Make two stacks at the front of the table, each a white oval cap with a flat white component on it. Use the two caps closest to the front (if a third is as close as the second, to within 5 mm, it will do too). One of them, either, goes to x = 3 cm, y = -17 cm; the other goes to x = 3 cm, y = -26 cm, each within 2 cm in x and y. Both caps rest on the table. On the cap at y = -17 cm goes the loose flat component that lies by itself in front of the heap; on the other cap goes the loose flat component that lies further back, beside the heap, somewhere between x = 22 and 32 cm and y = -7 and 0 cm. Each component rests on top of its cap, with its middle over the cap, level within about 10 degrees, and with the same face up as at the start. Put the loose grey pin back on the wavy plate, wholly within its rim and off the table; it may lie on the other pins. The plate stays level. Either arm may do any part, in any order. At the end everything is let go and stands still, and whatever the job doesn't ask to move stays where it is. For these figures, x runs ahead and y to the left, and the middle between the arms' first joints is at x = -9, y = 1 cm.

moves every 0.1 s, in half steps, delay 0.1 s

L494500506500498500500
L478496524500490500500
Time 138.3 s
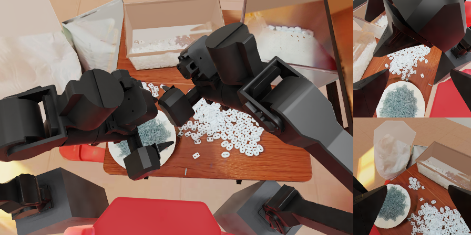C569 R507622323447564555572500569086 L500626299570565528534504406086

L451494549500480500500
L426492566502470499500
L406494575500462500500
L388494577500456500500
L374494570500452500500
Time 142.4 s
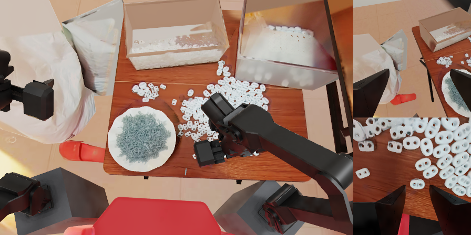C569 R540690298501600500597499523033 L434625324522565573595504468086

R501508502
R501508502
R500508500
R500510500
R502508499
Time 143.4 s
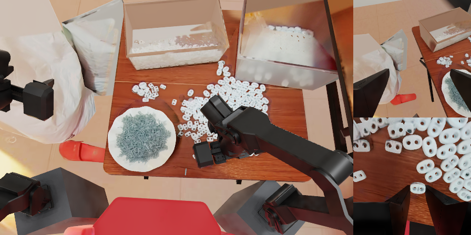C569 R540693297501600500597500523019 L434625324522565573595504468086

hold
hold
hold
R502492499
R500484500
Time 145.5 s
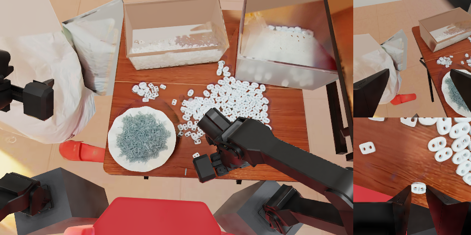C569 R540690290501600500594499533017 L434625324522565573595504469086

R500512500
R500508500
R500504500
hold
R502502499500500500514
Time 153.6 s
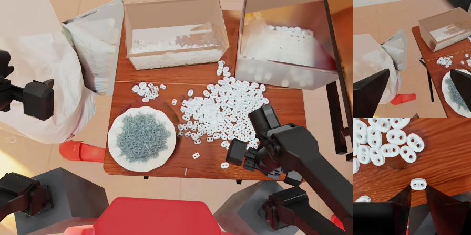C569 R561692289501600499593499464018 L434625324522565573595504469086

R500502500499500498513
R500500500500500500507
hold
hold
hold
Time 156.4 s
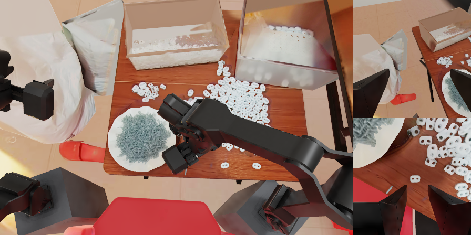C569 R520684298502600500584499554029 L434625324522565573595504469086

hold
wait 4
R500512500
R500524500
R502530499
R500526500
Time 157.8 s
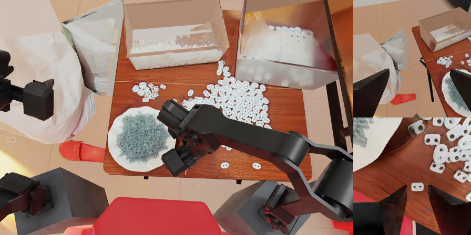C569 R520691298502600500584499554029 L434625324522565573595504469086

R502512499
R500512500
R500508500
R502504499
R503504498499498498481
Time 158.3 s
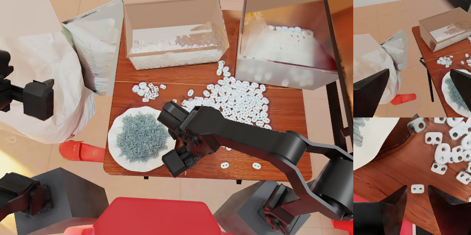C569 R520693298501600500584499554029 L434625324522565573595504469086

R502504499500500500481
R504504502501500497492
R504500507
R504498502
hold
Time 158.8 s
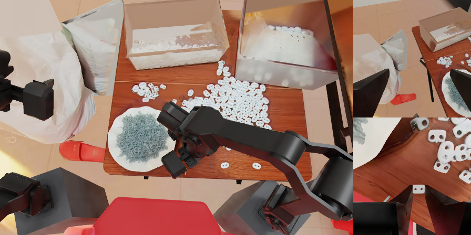C569 R520693297502600499584499555014 L434625324522565573595504469086

R501488502501500502506
R500476500
R500470500
R500470500
R502476499
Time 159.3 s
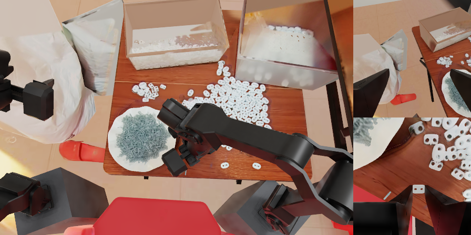C569 R520688297501600499584499555014 L434625324522565573595504469086

R500486500
R500496500
hold
hold
R513498498500506500500
R545490492500522500500
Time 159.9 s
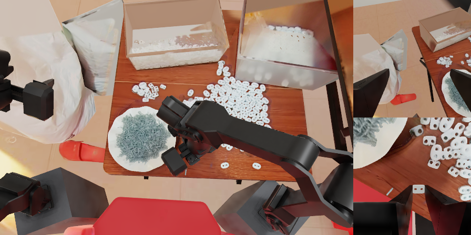C569 R520686297501600500584499555014 L434625324522565573595504469086

R578488479499540498500
R593490469499550498500
R583496466500546500500
R555500475500530500500
R523502487500512500500
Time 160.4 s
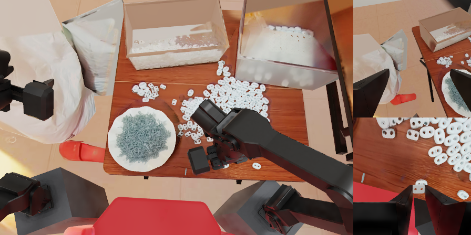C569 R538683292501600499597499524014 L434625324522565573595504469086

R505502497
hold
hold
hold
R500512500
R500522500
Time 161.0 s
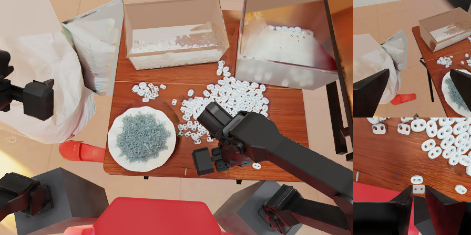C569 R539684291501600499598499521014 L434625324522565573595504469086

R502524499
R500522500
R502520499
R502516499
R500514500
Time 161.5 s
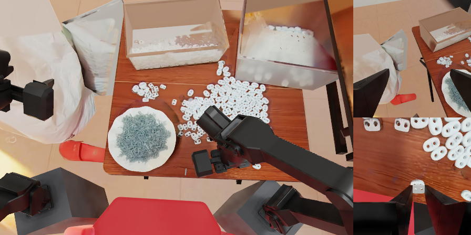C569 R539689291501600499598499521014 L434625324522565573595504469086

R500510500
R502508499
R502504499
hold
R500502500500500500514
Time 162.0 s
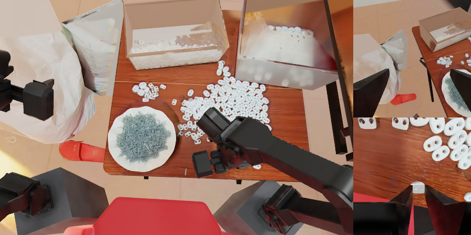C569 R539691291501600499598499521014 L434625324522565573595504469086

R500502500500500500513
R500500500500500500507
hold
hold
hold
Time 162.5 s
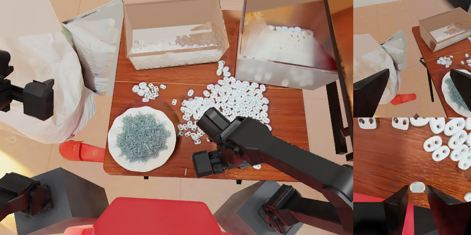C569 R539691291501600499598499521025 L434625324522565573595504469086

hold
R500494500
R500484500
R500476500500500500507
R500472500500500500507
R500470500
R500482500
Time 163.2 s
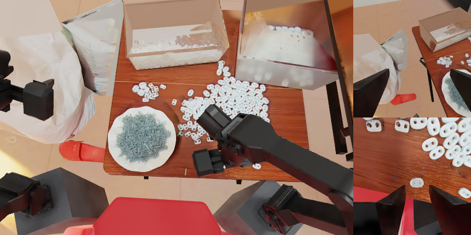C569 R539686291501600499598499521032 L434625324522565573595504469086

R500494500
hold
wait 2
R496498501500502500500
R484496501500506500500
R469496501500514500500
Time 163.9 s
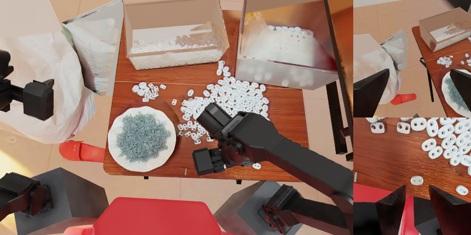C569 R539684291501600499598499521032 L434625324522565573595504469086

R457496500500518500500
R446496498500522500500
R437496496501524502500
R432498492501526502500
R433500487500526500500
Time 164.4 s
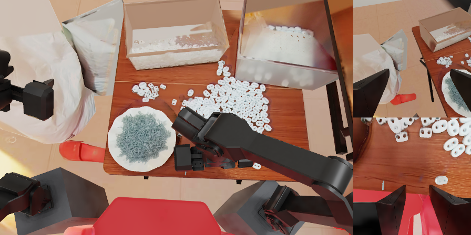C569 R526683290501600499600499503032 L434625324522565573595504469086

R437500482498524501500
R444502482498520501500
R458504485500516500500
R474502491500510500500
R492502496
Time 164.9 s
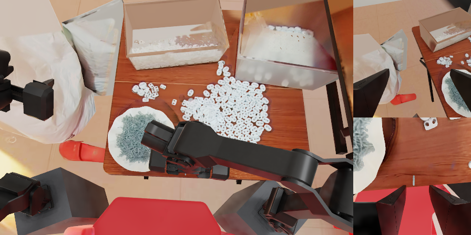C569 R513684287501600500599499486032 L434625324522565573595504469086

hold
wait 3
R498512501500500500482
R498524501500498500482
R501530502500498500495
R501528502500498500506
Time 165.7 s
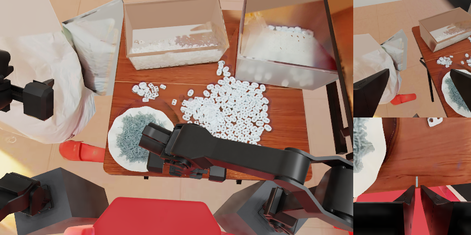C569 R512687286501600500599499485012 L434625324522565573595504469086

R500522500
R502518499
R502514499
R500512500
R500512500
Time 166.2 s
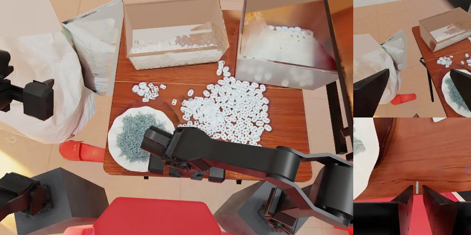C569 R512692286501600500599499486012 L434625324522565573595504469086

R502512499
R501506502
R502504499
R502504499499500498488
R502504499499502498488
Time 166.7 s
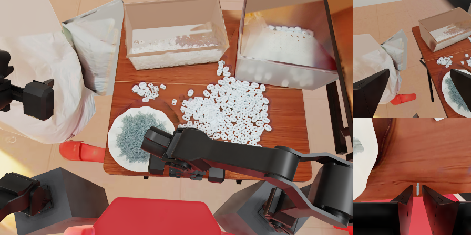C569 R512693287501600500599499486008 L434625324522565573595504469086

R502502499
R499498503
R501498502
hold
R499488498
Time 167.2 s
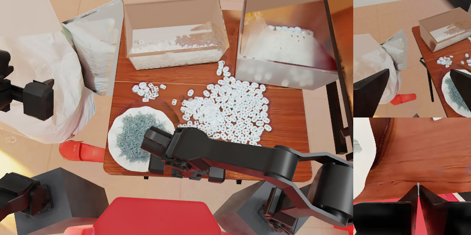C569 R513693286501600499599498486001 L434625324522565573595504469086

R498476501
R498470501
R500470500
R500470500
R499470503
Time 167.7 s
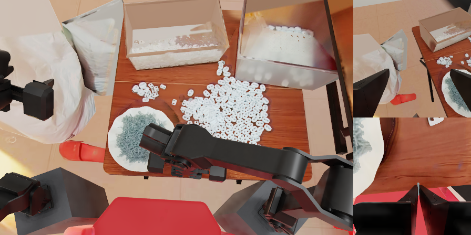C569 R513687286501600499599499486001 L434625324522565573595504469086

R500470500
R500470500
R500482500
R500494500
hold
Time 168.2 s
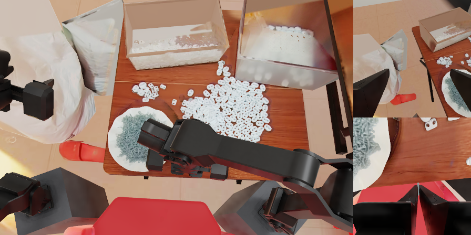C569 R512681286501600499599499486001 L434625324522565573595504469086

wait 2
R492498506
R472494519501496502500
R446490534500494500500
R424492548500492500500
R415498560502492499500
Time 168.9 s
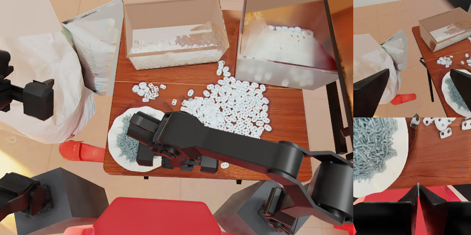C569 R505680291501600499599499488001 L434625324522565573595504469086

R416504561502492499500
R424510556500494500500
R441512544500494500500
R464510529
R486506512
